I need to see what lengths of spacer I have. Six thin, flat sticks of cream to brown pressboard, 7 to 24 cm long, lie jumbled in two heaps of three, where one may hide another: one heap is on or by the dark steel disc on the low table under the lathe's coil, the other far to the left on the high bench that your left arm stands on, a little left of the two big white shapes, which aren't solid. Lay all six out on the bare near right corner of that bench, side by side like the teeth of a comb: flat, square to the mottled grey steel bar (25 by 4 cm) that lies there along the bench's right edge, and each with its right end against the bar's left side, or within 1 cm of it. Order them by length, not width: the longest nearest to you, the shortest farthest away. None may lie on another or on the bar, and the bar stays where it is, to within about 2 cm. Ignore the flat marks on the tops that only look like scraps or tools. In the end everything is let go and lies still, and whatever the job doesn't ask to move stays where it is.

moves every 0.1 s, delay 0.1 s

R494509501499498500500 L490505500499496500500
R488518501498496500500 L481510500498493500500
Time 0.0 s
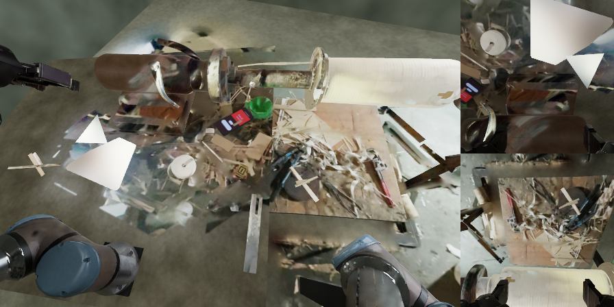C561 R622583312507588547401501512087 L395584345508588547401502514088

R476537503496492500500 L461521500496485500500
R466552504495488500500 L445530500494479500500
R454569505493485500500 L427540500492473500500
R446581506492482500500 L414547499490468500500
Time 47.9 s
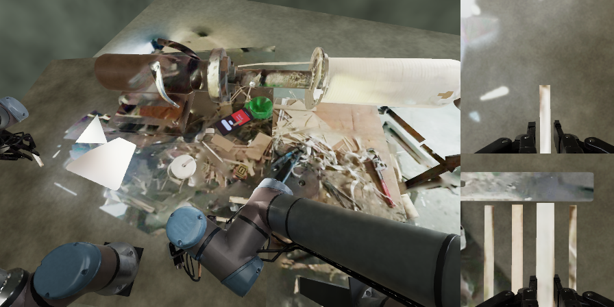C561 R474681267500600500484500401021 L278682352500600500431500428023

R500508500 L500510499
R500506500 L500508499
R500504500 L500506499
R500503500 L500505499
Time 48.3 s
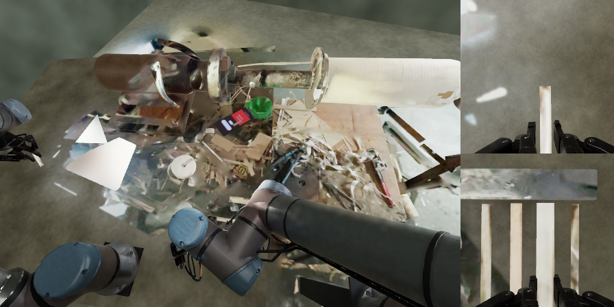C561 R474683267500600500484500401021 L278684352500600500431500428023

R500502500500500500514 L500503499500500500494
R500502500500500500510 L500503500500500500494
R500501500500500500510 L500502500500500500489
R500501500500500500510 L500502500500500500489
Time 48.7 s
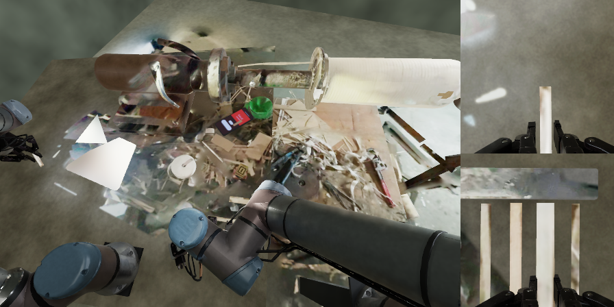C561 R474683267500600500484500401022 L278685352500600500431500428018

R500500500500500500508 L500501500500500500482
R500499500 L500500500500500500483
R500496500 L500497500500500500487
R500493500 L500495500500500500488
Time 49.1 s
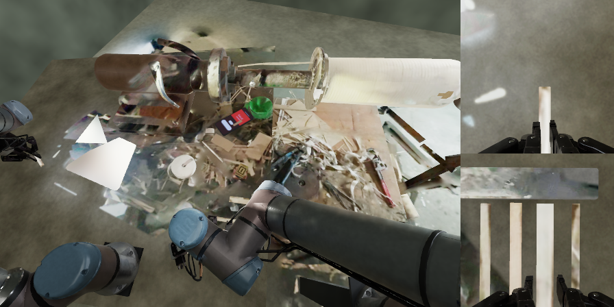C561 R474684267500600500484500401031 L278685352500600500431500428012

R500487500 L500489500499500500488
R500481500 L500483500
R499479501 L500478500
R499479501 L499475501
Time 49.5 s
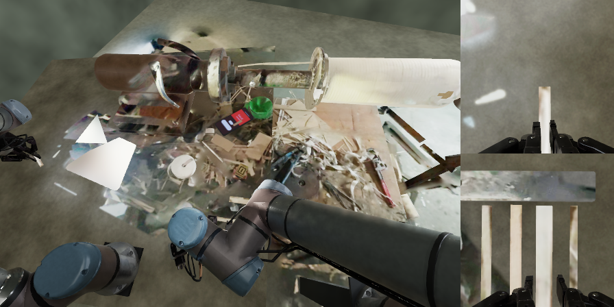C561 R474681267501600499484500401031 L278683352500600499431500428012

R499484501 L500480501
R499488501 L499485502
R499492501 L500490502
R499495501 L499493502
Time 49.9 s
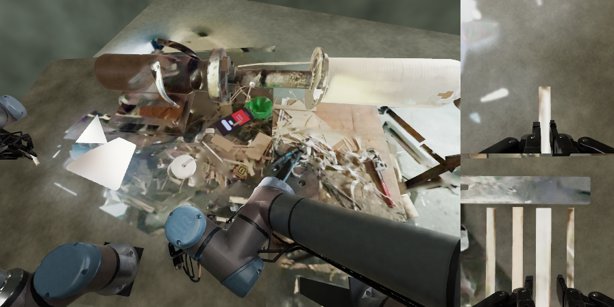C561 R474678267501600499484500401031 L278680352500600499431499428012

R499497501 L500495502
R499497501 L500495502
R499498501 L500496502
L500497501
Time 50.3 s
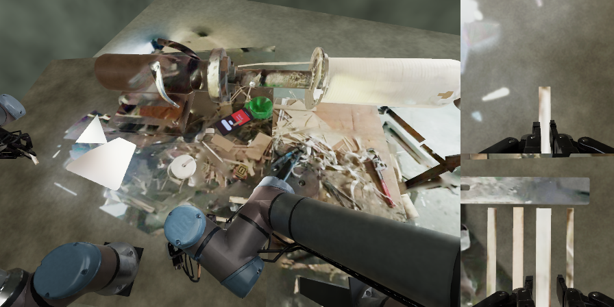C561 R474677267500600500484500401031 L278679352500600499431499428012

hold
hold
hold
hold
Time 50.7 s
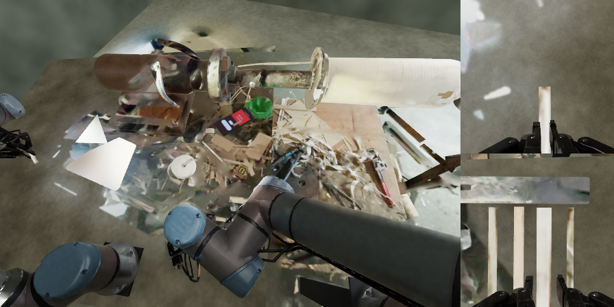C561 R474677267500600500484500401031 L278678352500600500431500428012

hold
R501491500 L508495497500499500490
R502482500 L517488495
R509466502500500500505 L535476490500497500490
R516454504500500500505 L550466486500495500490
R533440509500500500514 L567458482500494500490
R548431513500500500514 L581453479500492500490
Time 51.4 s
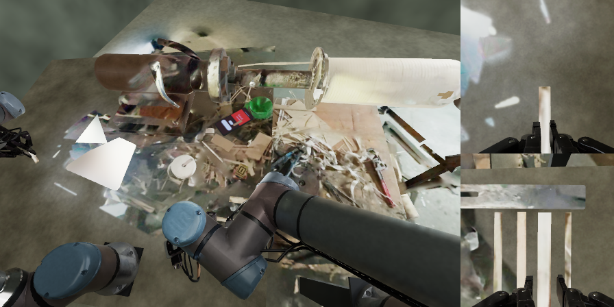C561 R476668268500600500484500401034 L287671350500600500433500426012

R570438519500500500519 L592453477500492499490
R587449523500500500517 L599456475500491499490
R600462526500500500519 L604462475500491499490
R608471527500500500516 L608467475500491499490
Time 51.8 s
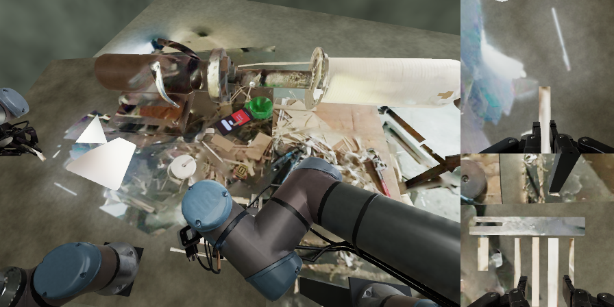C561 R493653273500600500484500401050 L309660345500600500438500422012

R612476528500500500519 L610474476500491500490
R614479528500500500516 L612480476500491500490
R614480528500500500519 L613486477500491500490
R615481528500500500516 L614491477500492500490
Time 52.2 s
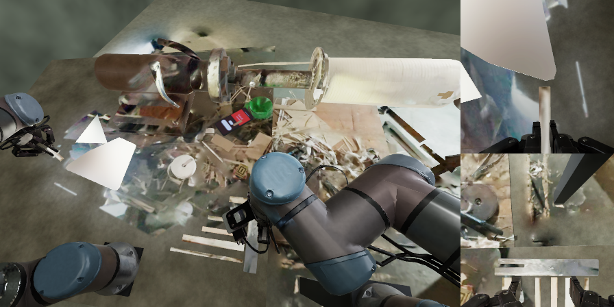C561 R520647280500600500484500401066 L335653339500600500444500417012

R611482527500500500518 L614495477500492499490
R607483526500500499515 L614498476500492499490
R592486522499500499513 L614500475500491499490
R578488518499500499510 L614502474500491499490
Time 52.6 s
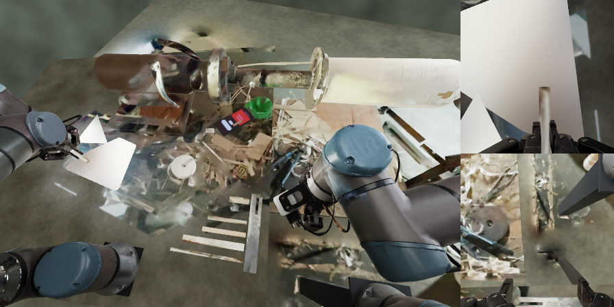C561 R547642287500600500484500401082 L363651334500600500450500413012

R554492512499500500506 L613504473499491500490
R534495507 L613506472499491500490
R519498503 L612508471499492500490
R509500501 L612509470499492500490
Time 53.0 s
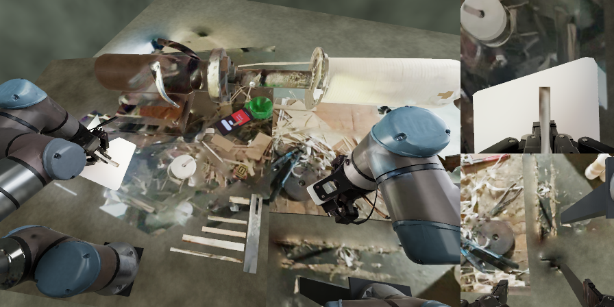C561 R559640290500600500484500401087 L390652328500600500457500410012

R504501500 L611511468500492500490
L611513467500491500490
L611515465500491500490
L610516465500491500490
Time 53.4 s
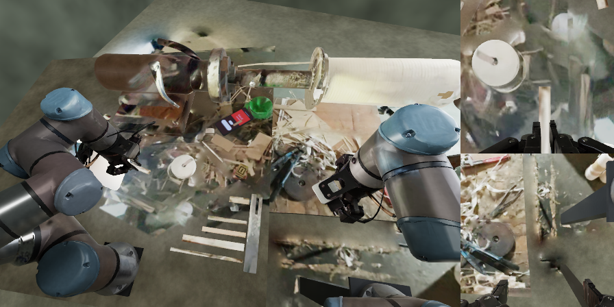C561 R561640290500600500484500401087 L417654321500600500463500407012

L610518464499491500490
L609519464499491500490
L609520464499492500490
L610520464500492500490
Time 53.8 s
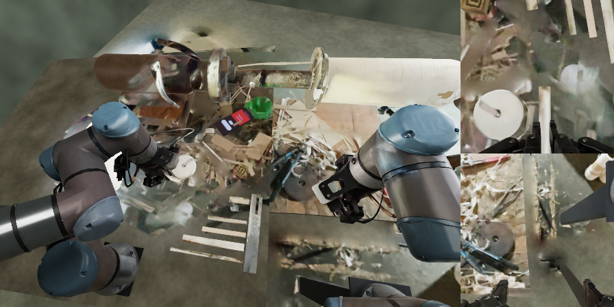C561 R560640290500600499484499401087 L443658313500600500470500405012

L608526461500492500490
L606532460500491500490
L598539459500491500490
L591545459500491500490
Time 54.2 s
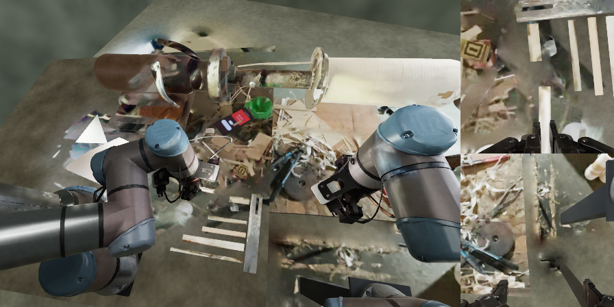C561 R560640290500600500484499401087 L469665304500600500477500403012

L575545463500493500490
L561543467500494500490
L541532477500496500490
L526521485
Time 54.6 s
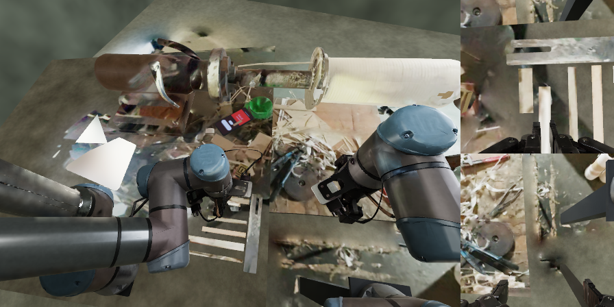C561 R560640290500600500484499401087 L487675295500600500483500401012

L514512492
L507507496
L503504498
L502502499
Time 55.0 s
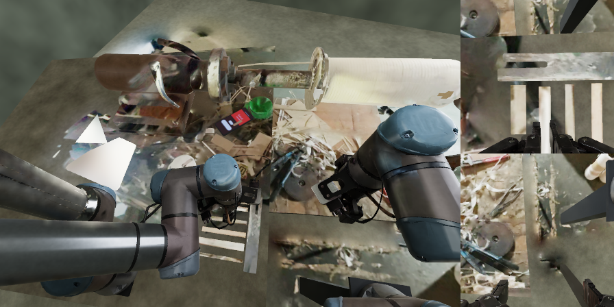C561 R560640290500600500484499401087 L490678293500600500484500401013

hold
hold
hold
hold
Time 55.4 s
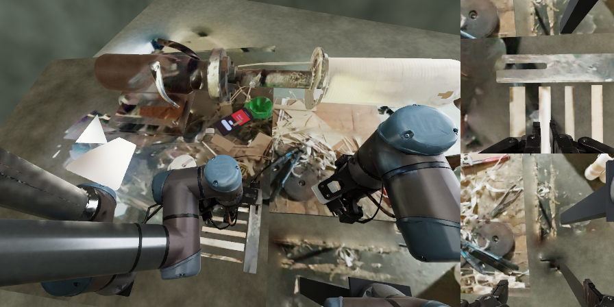C561 R560640290500600500484500401087 L490678293500600500484500401013

hold
L499507500
L498513499
L498516499
L497517499
L498515499
L498512499
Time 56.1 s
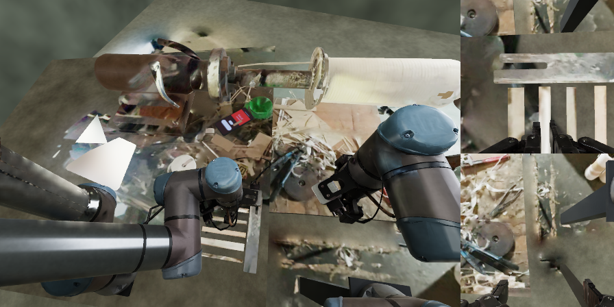C561 R560640290500600500484500401087 L490681293500600500484500401013

L498509500
L498506500
L499504500
L499503500
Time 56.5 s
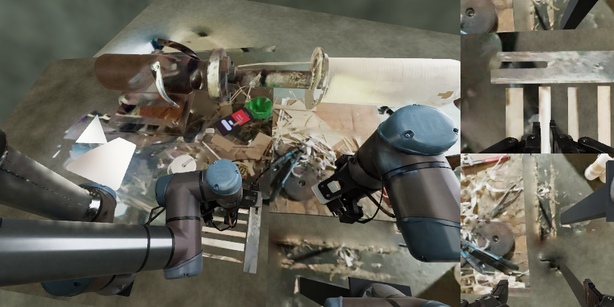C561 R560640290500600500484500401087 L490683292500600500484500401013

L499502500500499500514
L499502500500499500510
L499501500500499500510
L499500500500500500510
